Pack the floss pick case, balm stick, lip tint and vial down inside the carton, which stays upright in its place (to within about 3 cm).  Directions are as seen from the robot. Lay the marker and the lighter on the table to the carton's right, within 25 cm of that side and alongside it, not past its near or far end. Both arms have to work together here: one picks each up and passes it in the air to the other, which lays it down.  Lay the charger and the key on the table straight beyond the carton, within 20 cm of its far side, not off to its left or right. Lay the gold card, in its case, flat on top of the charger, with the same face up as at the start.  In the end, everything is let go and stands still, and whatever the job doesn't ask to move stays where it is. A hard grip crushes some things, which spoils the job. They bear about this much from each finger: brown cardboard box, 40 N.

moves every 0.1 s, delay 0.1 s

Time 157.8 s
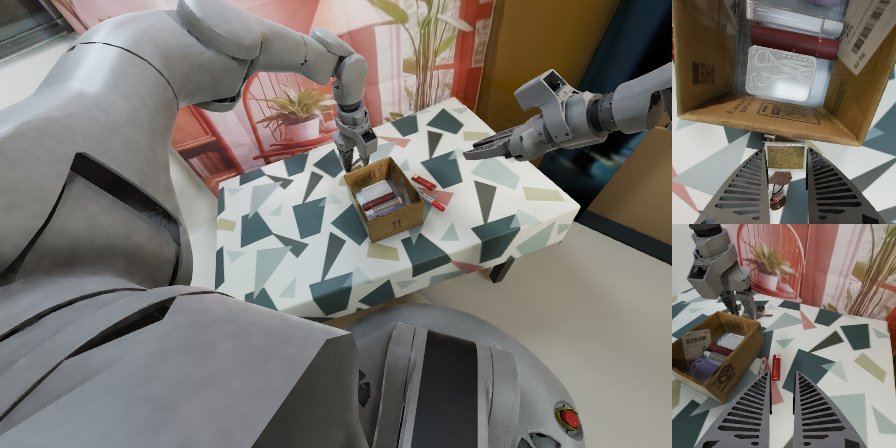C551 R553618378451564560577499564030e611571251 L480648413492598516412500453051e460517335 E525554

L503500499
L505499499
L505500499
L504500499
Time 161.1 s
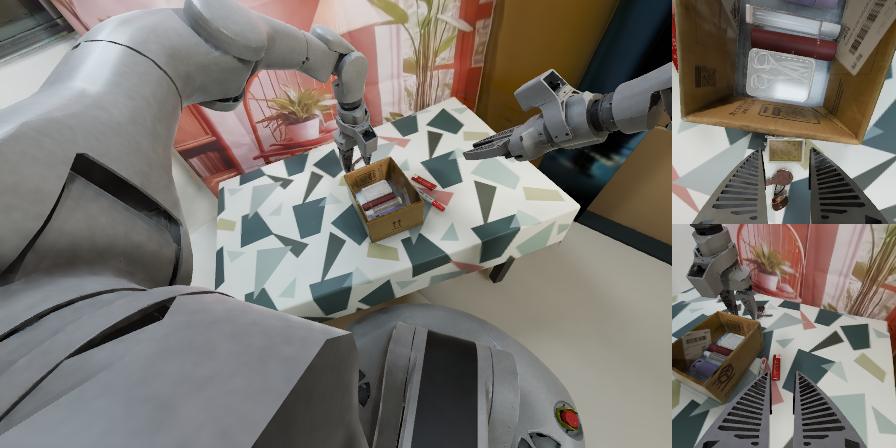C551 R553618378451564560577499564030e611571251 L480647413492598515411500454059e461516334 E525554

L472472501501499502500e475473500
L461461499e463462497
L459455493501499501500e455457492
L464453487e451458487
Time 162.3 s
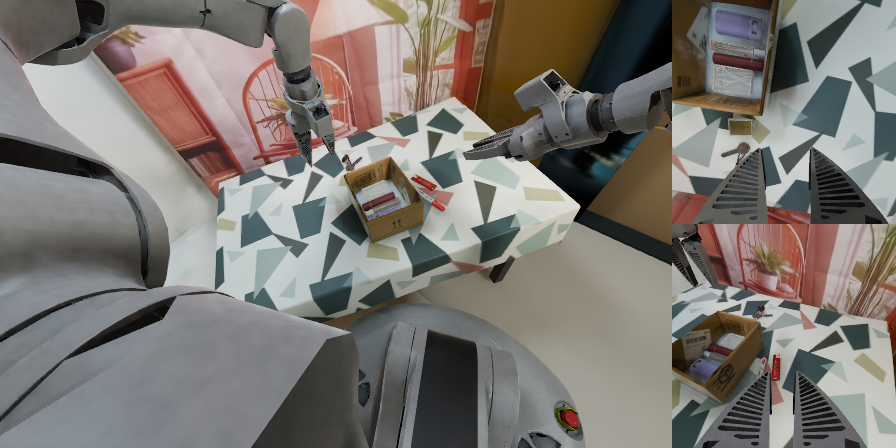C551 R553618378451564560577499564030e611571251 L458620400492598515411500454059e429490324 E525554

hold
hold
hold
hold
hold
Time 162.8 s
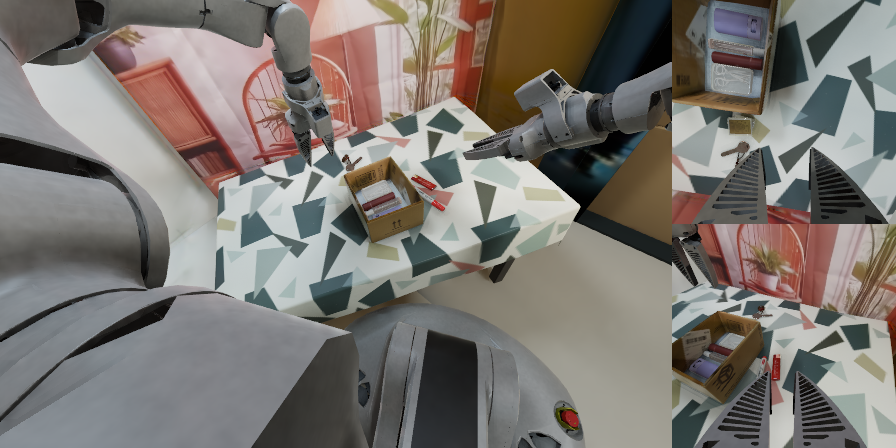C551 R553618378451564560577499564030e611571251 L458620400492598516411500454059e429490324 E525554

hold
hold
hold
hold
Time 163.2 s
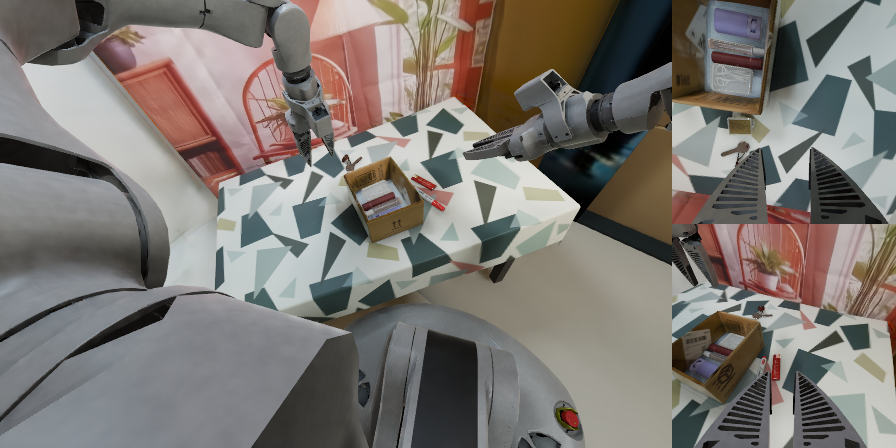C551 R553618378451564560577499564030e611571251 L458620400492598516411500454059e429490324 E525554

hold
hold
hold
hold
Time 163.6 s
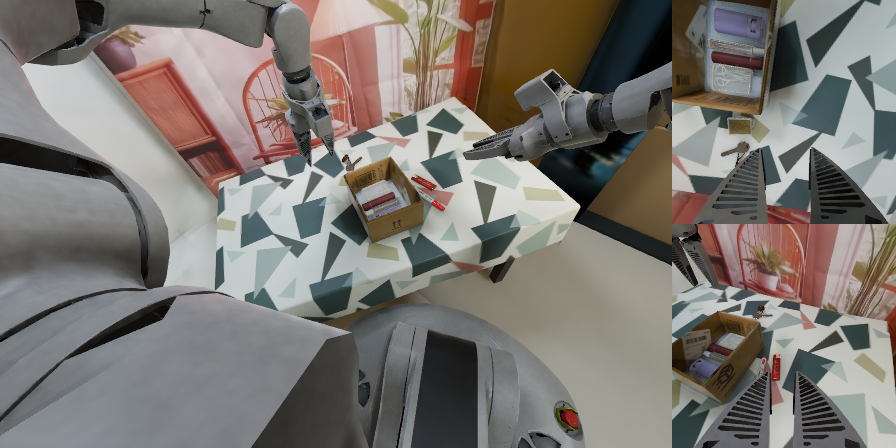C551 R553618378451564560577499564030e611571251 L458620400492598516411500454059e429490324 E525554

done
